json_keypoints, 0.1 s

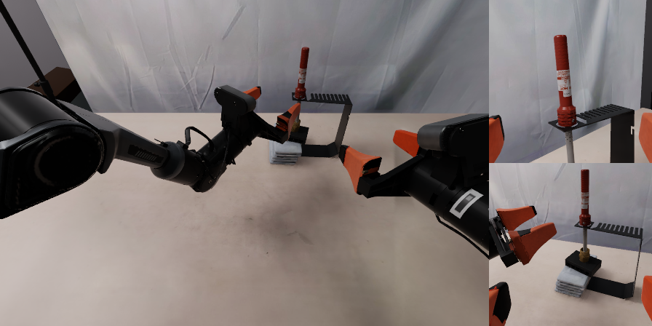R 264 -212 247, 93 30 -21, 31 -95 0, 99. L 452 -78 214, 70 -68 21, -70 -72 1, 99. Camera -15 -9 493, 71 -1 -71, -1 -100 0
{"right": {"points": [152.5, -247.6, 272.5, 245.8, -154.9, 247.1, 282.3, -268.2, 246.9]}, "left": {"points": [367.2, 3.7, 188.2, 410.0, -120.7, 214.1, 493.1, -34.9, 213.2]}}

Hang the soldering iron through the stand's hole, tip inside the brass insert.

{"done": true}
